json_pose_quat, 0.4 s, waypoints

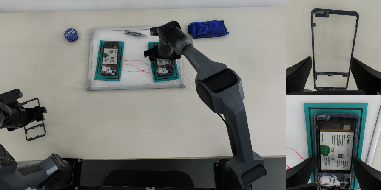R 451 -75 26, 10 0 -100, 12 -99 1, 73. L 179 426 49, 9 3 -100, 36 -93 0, 73. Camera -2 1 847, 33 1 -94, 1 -100 -1
{"right": {"position": [0.451, -0.075, 0.026], "rotation": [0.002, 0.997, 0.063, 0.048], "gripper": 0.073}, "left": {"position": [0.179, 0.426, 0.049], "rotation": [0.009, -0.982, -0.181, -0.046], "gripper": 0.073}}

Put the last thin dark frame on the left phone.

{"right": {"position": [0.450, -0.075, 0.027], "rotation": [0.001, 0.997, 0.063, 0.048], "gripper": 0.060}, "left": {"position": [0.293, 0.313, 0.073], "rotation": [0.005, -0.994, -0.099, -0.043], "gripper": 0.060}}
